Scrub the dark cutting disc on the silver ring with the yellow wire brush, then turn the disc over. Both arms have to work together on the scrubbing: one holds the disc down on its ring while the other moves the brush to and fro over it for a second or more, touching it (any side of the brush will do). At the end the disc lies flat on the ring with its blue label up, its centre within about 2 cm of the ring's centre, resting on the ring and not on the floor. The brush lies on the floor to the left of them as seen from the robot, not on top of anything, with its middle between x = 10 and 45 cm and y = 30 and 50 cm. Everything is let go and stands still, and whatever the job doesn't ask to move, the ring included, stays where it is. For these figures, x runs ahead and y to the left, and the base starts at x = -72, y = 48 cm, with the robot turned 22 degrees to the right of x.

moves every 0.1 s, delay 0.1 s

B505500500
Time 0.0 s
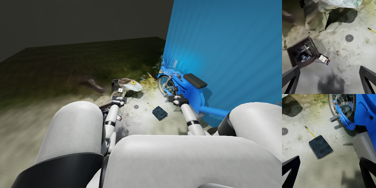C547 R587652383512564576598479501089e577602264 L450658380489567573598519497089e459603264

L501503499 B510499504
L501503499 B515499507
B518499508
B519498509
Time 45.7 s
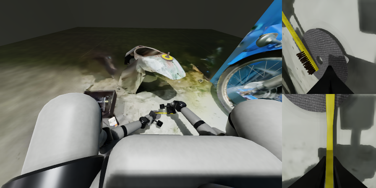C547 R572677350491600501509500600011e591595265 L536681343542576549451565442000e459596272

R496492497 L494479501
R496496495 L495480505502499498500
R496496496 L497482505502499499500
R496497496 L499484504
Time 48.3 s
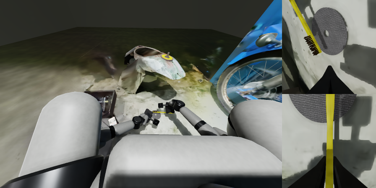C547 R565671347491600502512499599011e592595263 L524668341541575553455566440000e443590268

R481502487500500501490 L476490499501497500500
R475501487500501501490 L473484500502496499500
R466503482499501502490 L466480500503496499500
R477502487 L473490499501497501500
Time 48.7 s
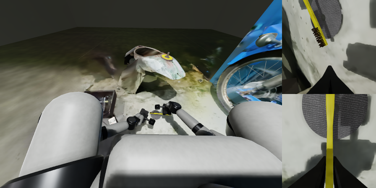C547 R557672343489599502514499599011e590597260 L515663339539575554458567438000e435585265

R479500489500501501490 L473488502502496500500
R475500487501502501490 L471482502502495499500
R466501483500502502490 L465479502503495499500
R477502487 L473489501502497501500
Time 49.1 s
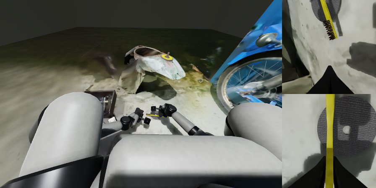C547 R547673338488599502516500599011e587599258 L504658338536574557462567437000e428579263

R480500491501501501490 L474487501502497500500
R475499489501502501490 L472483500502496499500
R467500484500501502490e489504497 L464479502503495499500
R475500488e493502498 L473488501502497500500
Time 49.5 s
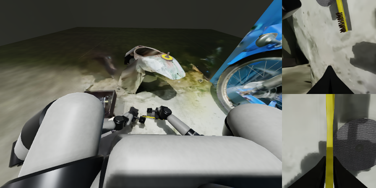C547 R538674333487599502518500598011e583601257 L493653338534573559466568436000e422571260

R481500493501501501490 L476487501502497500500
R478501491501503501490 L473483500502496499500
R470502486501502502490 L465479501503495500500
R478502488 L474487501502497501500
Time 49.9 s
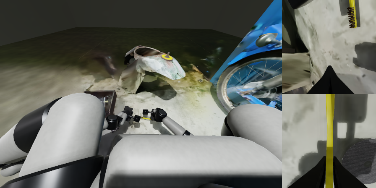C547 R530673331485599504520499598011e580602256 L485649338532572562469569435000e418565258

R485505495 L480487501502498500500
R486508497 L481485502502497499500
R483508496500501500490 L478484502503497500500
R485509497 L486490503
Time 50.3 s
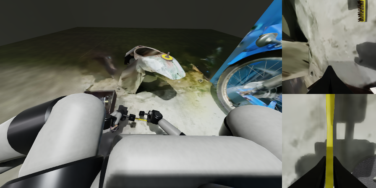C547 R521676327483598504521499598011e575604255 L474644337528572564473570434000e414556256

R490510499 L496494503
R492509500 L500495503
R493507501 L501495502
R495504501 L501495503
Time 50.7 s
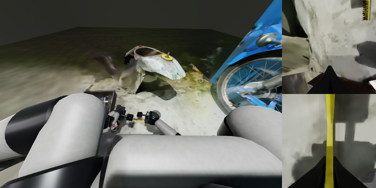C547 R517679327483599504522500597011e570605256 L471643337527572565473570434000e413554256

R495504500 L501496502
R495506500 L500497501
R495506500
R495506501
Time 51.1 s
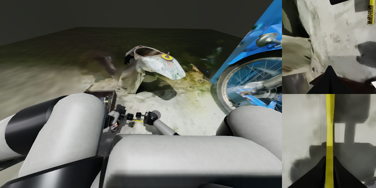C547 R515681327483598504522500598011e568606256 L471642338527571565473571435000e413554256

R497504501
hold
hold
hold
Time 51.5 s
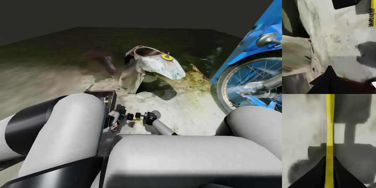C547 R514682327483598504522500598011e567606257 L471642338527570565473571435000e413554256

hold
hold
hold
R501500500500500500514 L500499500500500500540
R501499500500500500512 L500499500500500500540
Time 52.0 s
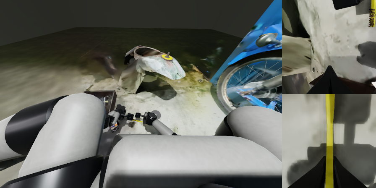C547 R514683327483598504522500598011e566606257 L471642338527570566473571435005e413554256

R501499500500500500510 L500499500500500500540
L500499500500500500529
L500499500500500500515
L500499500500500500506
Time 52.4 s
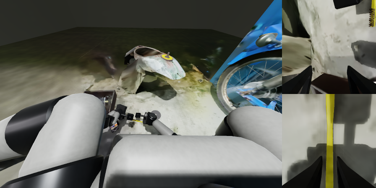C547 R514683327483598504522500598021e566606256 L471642338527570566473571435054e413554256

R499498500
R499498500
hold
R503490500
R506481500
R514475505500501502500 L513503502501505499500
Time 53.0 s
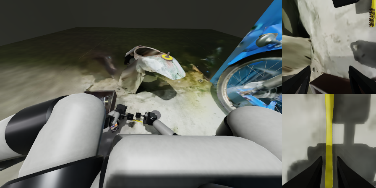C547 R515681327483598504522499598021e568606256 L471642338527570566473571435057e414555256

R518474510500501504500 L526507504503510497500
R522481519501502507500 L533511505504512497500
R526489526502503509500 L535514504503511497500
R521493523502503510500 L533512503503510497500
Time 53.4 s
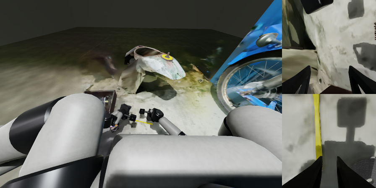C547 R521674331478597506523500597021e574605255 L480644339537567565468574441057e415559257

R518495523503502510500 L532511504503510497500
R518497523502502511500 L532513502503511497500
R522497526502503511500 L533513502504511497500
R513499515501502506500 L521508501502506498500
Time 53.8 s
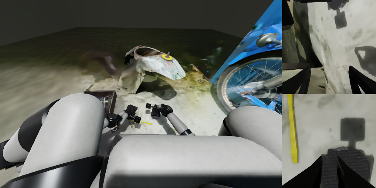C547 R530671343464592511526499596021e577605255 L493648340550562561463579450057e420569259

R510499514501502506500 L521510500502505498500
R512497520502501509500 L527515498503508498500
R524497527503503509500 L533520497503509498500
R522499521503503507500 L536518495503509497500
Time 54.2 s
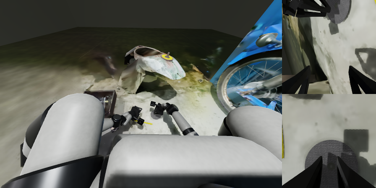C547 R538672350453587514529500596021e577604257 L504654340559557557460582459057e426577261

R513503512501501505500 L532516496503508497500
R510505507500500503500e505494509 L527515495502507498500
R510502508501501502500 L521513496501506498500
R507497508 L513507498501503499500
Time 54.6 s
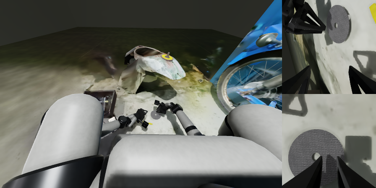C547 R544675354448584516531500595021e578603260 L516660338567553552459585467057e433585263

R506500504 L510506499501502500500
R504502502 L510507498501503500500
R506502502 L511507498501503499500
R505499503 L509505499
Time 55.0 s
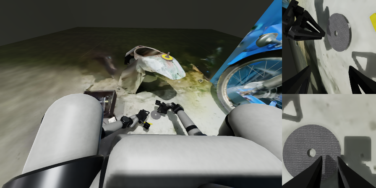C547 R546676355448584517531500595021e579603261 L520662338570551550459586470057e437587265

R504498503 L507505499500502500500
R504499503 L507505498
R505500502 L507505499501502500500e507507497
R504500503 L507504499e508508496
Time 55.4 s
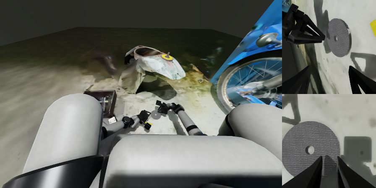C547 R548677355448584517531500595021e579603261 L523664338572550548459587471057e439589265

R503499503 L505504497
R502497503 L503504496
R501496503 L501503498
R500496503 L501502498
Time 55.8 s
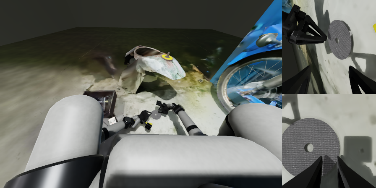C547 R548678355448584517531500595021e579602262 L524664338572549548459587472057e440591264

R501496503 L501502498
R501496503 L501502498
R501497502 L501502498
R500498502
hold
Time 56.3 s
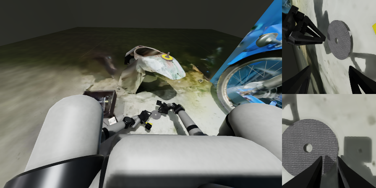C547 R549677356448584518531500595021e579602262 L524665338572549548459587472057e441591264

hold
hold
hold
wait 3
R504502498499500501479
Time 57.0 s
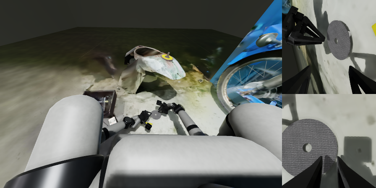C547 R549677356448584518532500595021e580602262 L524665337572549548459587472057e441591264

R507505497499500501479
R507505497499500500492
R502504499
R501504500
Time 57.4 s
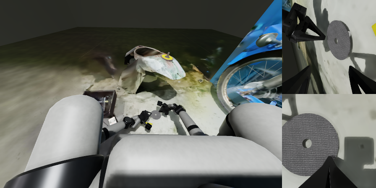C547 R550679355447583517531501595000e580602262 L524665337572549548459587472057e441591264

R501503501
R500502501
R500503501
R500505500
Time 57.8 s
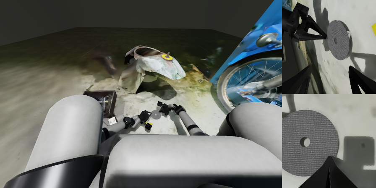C547 R551681355447583517531501595000e579602263 L524665337572549548459587472057e441591264

R500507499
R500505497
R500503497
R501501498
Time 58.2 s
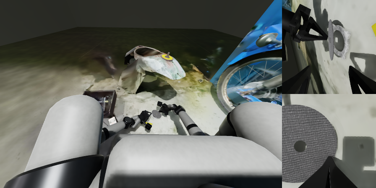C547 R551682356447583517532500595000e579601265 L524665337572549548459587472057e441591264

R501501498
R501501498
R501501498
R500501498
hold
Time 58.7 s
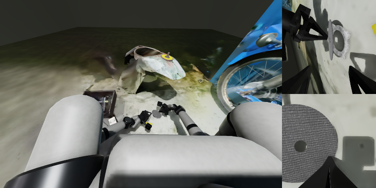C547 R551682356447583517531500595000e579601265 L524665337572550548459587472057e441591264

hold
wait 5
L508502504500501501495
L517504509499501502495
L524504512
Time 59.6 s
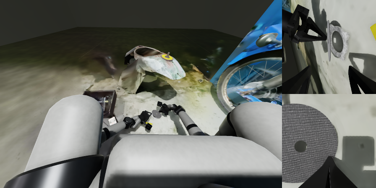C547 R551682356447583517531500595000e579601265 L526667338572551547458586472054e443592265

L524502513500501501500
L516502511
L511502510
L508503510
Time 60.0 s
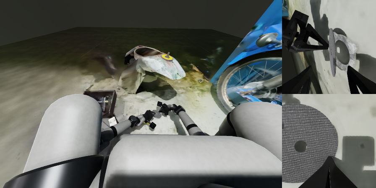C547 R551682356447583517531500595000e579601265 L534669341572552546456585472052e450595268

L508503508
L508500507
L506499507
L505499507
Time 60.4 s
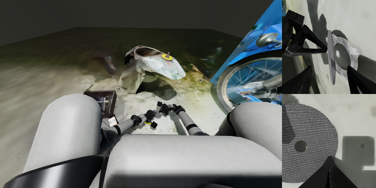C547 R551682356447583517531500595000e579601265 L537672343571553546455585471052e454596270

L505500507
L506499507
L504497506
L502496505
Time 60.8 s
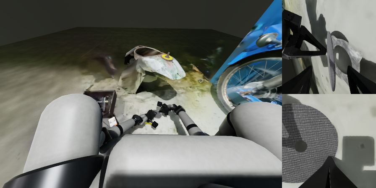C547 R551682356447583517531500595000e579601265 L539673344571553546455585471052e457597271

L500497504
L499497503e500501497
L500495503e500501497
L500497501
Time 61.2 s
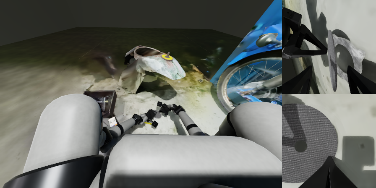C547 R551682356447583517531500595000e579601265 L538674345571553546455585471052e458597272

L502496500
L500497501
L500497501
L500498500
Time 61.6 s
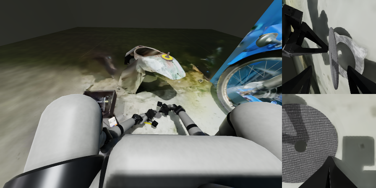C547 R551682356447583517531500595000e579601265 L538673346571553547456585472052e458597271

hold
hold
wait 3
L500499500500500500460
L500499500500500500460
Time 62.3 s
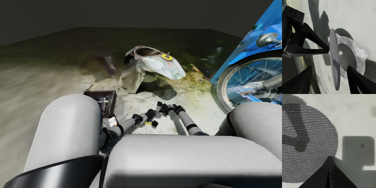C547 R551682356447583517531500595000e579601265 L539673346571552547456585472045e458597271

L500499500500500500463
L500499500500500500484
hold
hold
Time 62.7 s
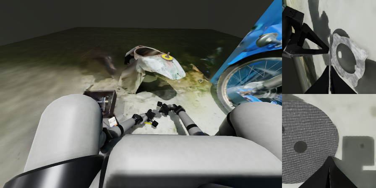C547 R551682356448583517531500595000e579601264 L539673346571552547456585472002e458597271

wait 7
R505492503
R510484505
R517480501501500501500 L501490501
R523477499502501502500 L502481501
R525481492502501503500 L499478501500501500499
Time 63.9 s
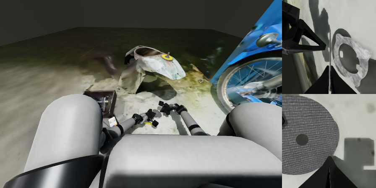C547 R555678355447583517531500595000e582601262 L540670346572552547457586472002e457597271

R524483487502501504500 L495482499500503501499
R524484485502501504500 L491485500500509501499
R522484486502500504500 L492485500500513500499
R512487493502499502500 L494488504501508499499
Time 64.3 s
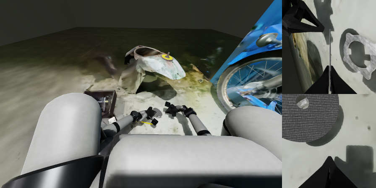C547 R565675350444581520534501594000e587602254 L539664345575552542455585475002e452594271

R510488495502499502500 L493491503501507499499
R509485496502499503500 L494493500500509499499
R513485496502500502500 L493492503500508500499
R509488498 L495491505501506500499
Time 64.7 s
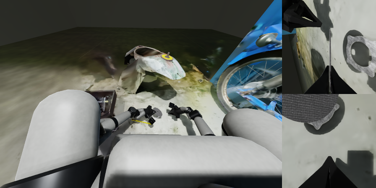C547 R570672345442579520535502594000e590602250 L538661344581551530453586481002e451591276

R504489498502499502500 L496492504501504499499
R504488500503499502500 L497494503501504499499
R505488500503499501500 L498494503501504499499
R504489501 L498493504501503500499e502500501
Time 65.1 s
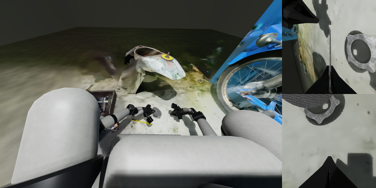C547 R575671343441578522536501593000e591601246 L536659344583551523451586485002e451588279

R503489501502499502500 L498493505501503499499e502501500
R504488501 L499495502501503499499
R502490501 L503496499
R499491503 L501498500481489495499
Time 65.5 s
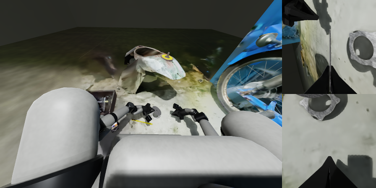C547 R577670341440577522536501593000e592601245 L535657345584550520451587489002e451588279

R498491505 L500499500462478491499
R498490505 L498502498455474490499
R498490505 L499502497455474489499
R498491505 L497502499455473489499
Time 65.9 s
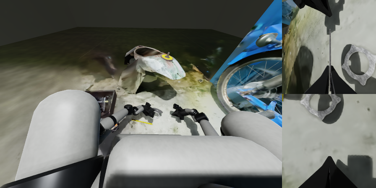C547 R577670341440577522536501593000e592601244 L536655346585549520469576443002e451590277

R500493504 L497501499455474490499
R500495503 L498501497455474489499
R500496502 L499501496455474489499
R499497501 L499501497455474489499
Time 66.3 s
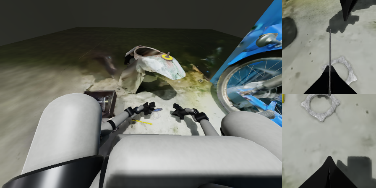C547 R576669341439576522536501593000e592601244 L535656346584549521515516402002e448593270

R499498501 L499499498455475489499
L501498499456474488499
L504495500456473488499e523515494
L506495500456473488499
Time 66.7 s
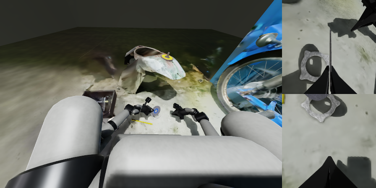C547 R576668342439576523535500594000e592601244 L533658345584551520547450427002e451597267

L506496500456474488499
L507497498456474487499
L506499497455473488499
L509499495473485492499
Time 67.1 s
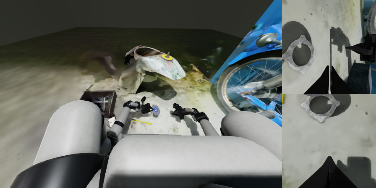C547 R576668342439576523535500594000e592601244 L532656347583551522554416494002e465604266

L513497496492497495499
L506497498
hold
hold
